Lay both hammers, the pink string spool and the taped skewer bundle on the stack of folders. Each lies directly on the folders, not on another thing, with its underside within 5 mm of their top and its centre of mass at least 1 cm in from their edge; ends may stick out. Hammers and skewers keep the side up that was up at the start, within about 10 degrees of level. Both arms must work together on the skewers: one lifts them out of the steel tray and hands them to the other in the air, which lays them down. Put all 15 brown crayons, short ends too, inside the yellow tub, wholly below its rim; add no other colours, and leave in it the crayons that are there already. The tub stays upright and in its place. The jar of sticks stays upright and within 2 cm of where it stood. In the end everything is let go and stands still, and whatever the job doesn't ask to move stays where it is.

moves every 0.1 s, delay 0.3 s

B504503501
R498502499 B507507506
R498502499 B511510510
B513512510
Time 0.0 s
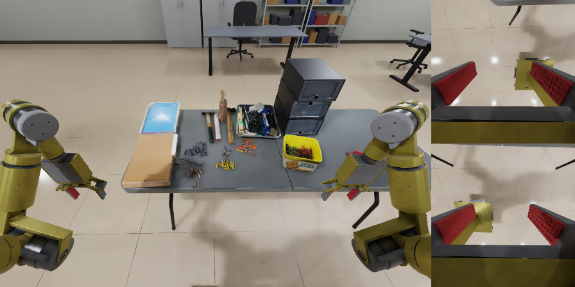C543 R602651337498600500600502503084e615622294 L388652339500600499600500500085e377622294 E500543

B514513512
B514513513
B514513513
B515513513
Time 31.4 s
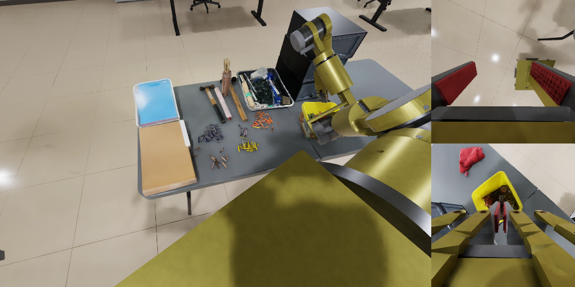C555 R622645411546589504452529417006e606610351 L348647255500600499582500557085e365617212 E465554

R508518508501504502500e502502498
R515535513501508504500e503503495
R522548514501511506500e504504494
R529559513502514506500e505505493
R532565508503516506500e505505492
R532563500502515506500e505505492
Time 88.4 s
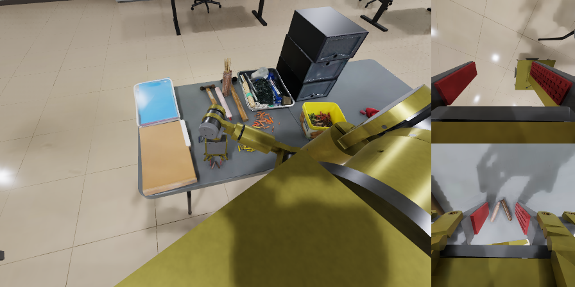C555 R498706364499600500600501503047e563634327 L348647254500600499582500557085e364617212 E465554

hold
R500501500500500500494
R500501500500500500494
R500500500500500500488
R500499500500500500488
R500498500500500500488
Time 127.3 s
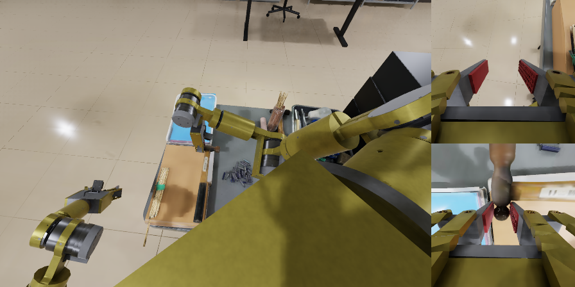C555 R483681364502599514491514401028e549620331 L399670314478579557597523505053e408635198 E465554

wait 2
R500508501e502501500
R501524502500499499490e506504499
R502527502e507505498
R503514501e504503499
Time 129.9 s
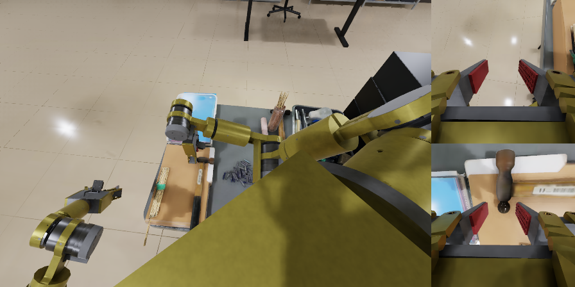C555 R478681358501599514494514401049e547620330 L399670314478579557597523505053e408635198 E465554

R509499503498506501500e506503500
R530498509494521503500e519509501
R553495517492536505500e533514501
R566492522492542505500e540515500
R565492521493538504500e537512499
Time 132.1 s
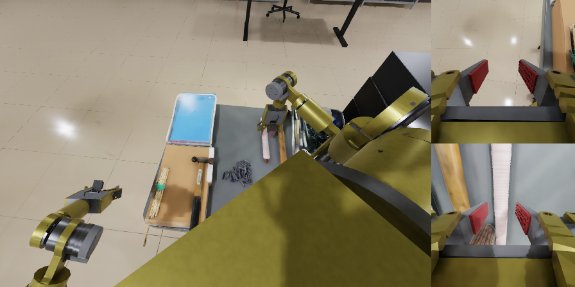C555 R569692398501600506400500505049e607624331 L399670314478579557597523505053e408635198 E465554

hold
R498509500e499502497
R496527500e497505494
R496531498e497505493
R498515497e499503496
R500503499
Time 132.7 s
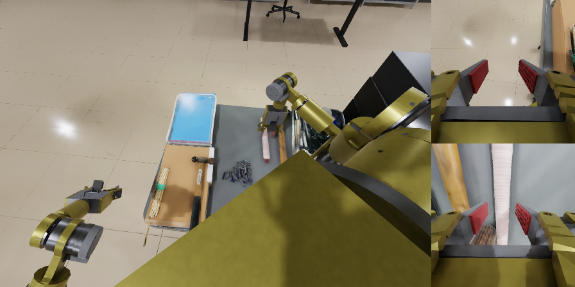C555 R568695398500600506400500506049e608624331 L399670314478579557597523505053e408635198 E465554

hold
hold
hold
R500500500500499500460
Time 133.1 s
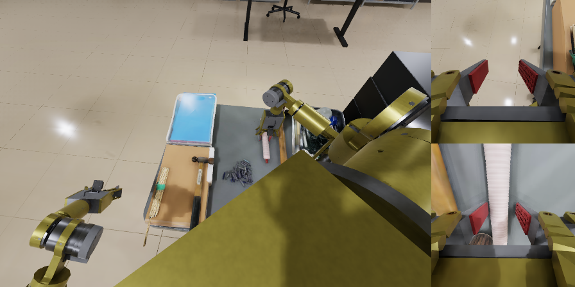C555 R568701398500600506400500506049e607625329 L399670314478579557597523505053e408635198 E465554

R500500500500499500460
R500500500500500500463
R500500500500500500469
R500500500500500500469
R500500500500500500469
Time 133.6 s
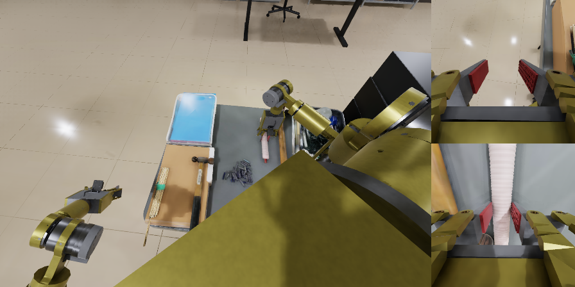C555 R568701398500600506400500506032e607625329 L399670314478579557597523505053e408635198 E465554

R498494500
R497488500
R497486501
R496487501
R496486501
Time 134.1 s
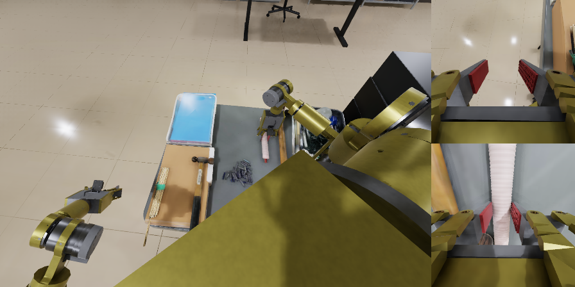C555 R567700397501600505400500505032e607625330 L399670314478579557597523505053e408635198 E465554

R496486501
R498492501
hold
hold
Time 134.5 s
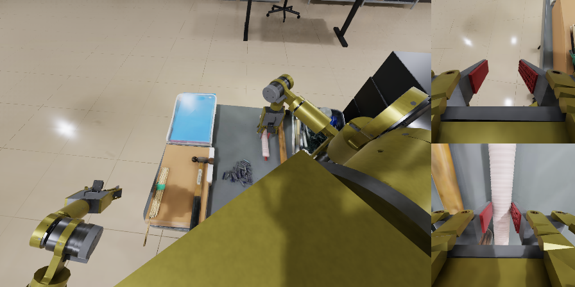C555 R566694397501600505400500505032e606624331 L399670314478579557597523505053e408635198 E465554

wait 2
R490499495e493502500
R465495482497501500490e475506502
R435486468496501499490e451509505
R412471460498501499490e431507505
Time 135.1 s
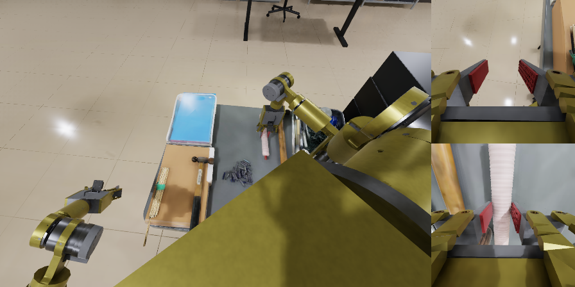C555 R565693397501600506400500505032e604624332 L399670314478579557597523505053e408635198 E465554

R402454458500500499490e419501504
R404439461504500500490e415492503
R417434466507501501490e423485500
R438441473507501502490e438483498
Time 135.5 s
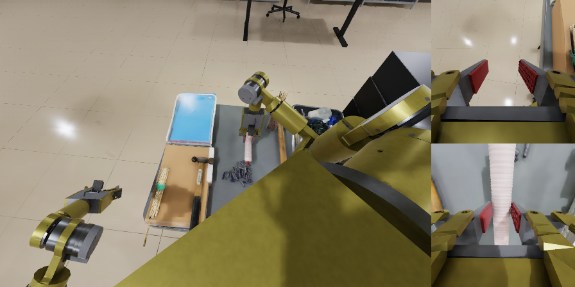C555 R538684382504600501400504508032e584626333 L399670314478579557597523505053e408635198 E465554

R463461484505500502490e462487497
R485485494e486495498
R497497499
hold
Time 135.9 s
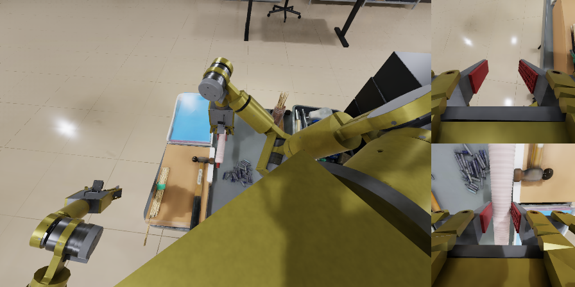C555 R508660369503600509401502511032e555622333 L399670314478579557597523505053e408635198 E465554

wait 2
R494503495e498500498
R477511480e493501493
R459521459499498500490e486502487
R447528440497497500490e481502482
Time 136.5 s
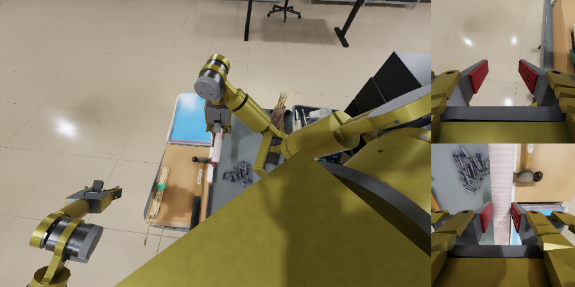C555 R505658368502599511401501511032e551620332 L399670314478579557597523505053e408635198 E465554

R443532423497497500490e478501478
R446532413498496500490e477501475
R455530411498497501490e478500474
R466525419e481499476
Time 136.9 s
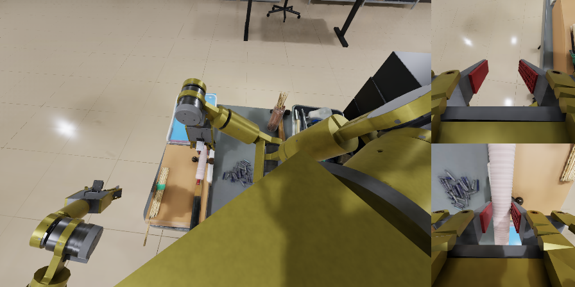C555 R487667349502600509400501510032e546621327 L399670314478579557597523505053e408635198 E465554

R478518435499498500490e485498481
R488510460e491499488
R496503485e498500495
R499500498
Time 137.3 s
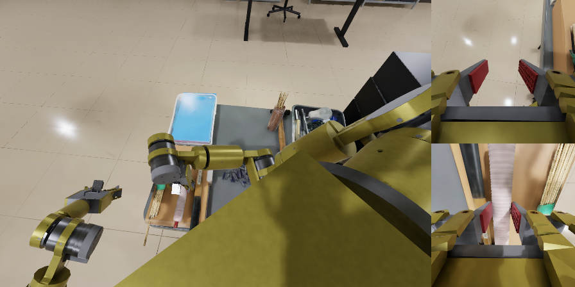C555 R469679314500600507400500507032e538621317 L399670314478579557597523505053e408635198 E465554

hold
hold
hold
R500509500e504503500
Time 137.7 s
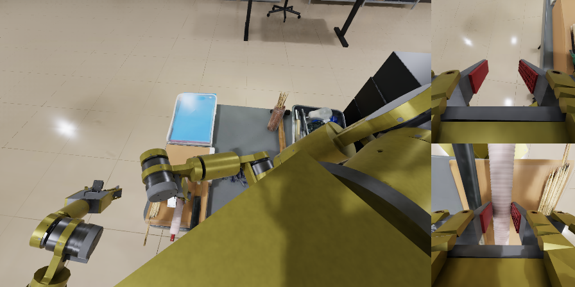C555 R468681306501600506400500506032e536621314 L399670314478579557597523505053e408635198 E465554

R501524500e509507500
R502527500e510507499
R503513500e506504500
R502503500
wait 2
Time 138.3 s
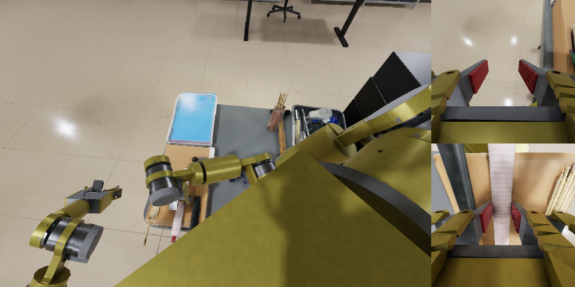C555 R467689306501600506400500507032e538622314 L399670314478579557597523505053e408635198 E465554

hold
R500500500500500500518
R500500500500500500518
R500500500500500500518
R500500500500500500507
hold
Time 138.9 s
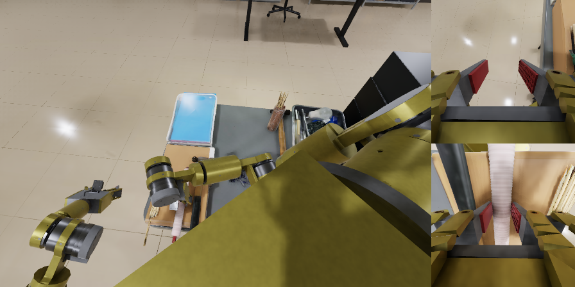C555 R468689306501600506400500506037e538623314 L399670314478579557597523505053e408635198 E465554

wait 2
R500494500
R500488500
R499485500
R499485500
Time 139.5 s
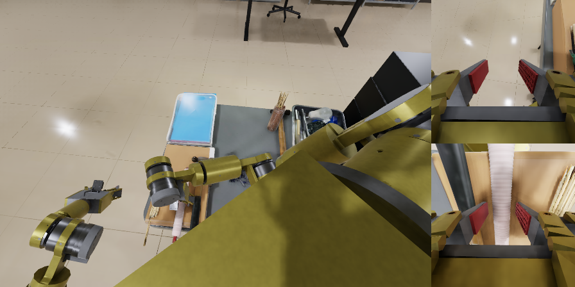C555 R468689306501600506400500506049e538623314 L399670314478579557597523505053e408635198 E465554

R499486500e497500492
R499492500e498502492
R499498499
hold
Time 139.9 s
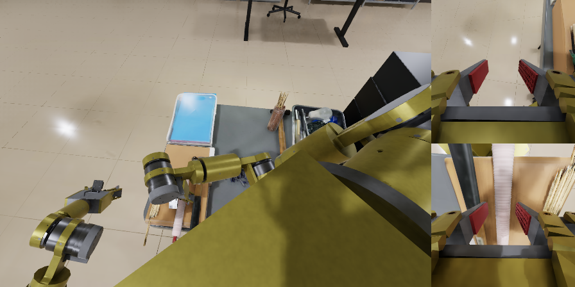C555 R468683306501600506400500506049e537622314 L399670314478579557597523505053e408635198 E465554

hold
R500500506e502500502
R502501523502501500500e504500507
R505502545504502499500e506499513
R509502566506503499500e508498519
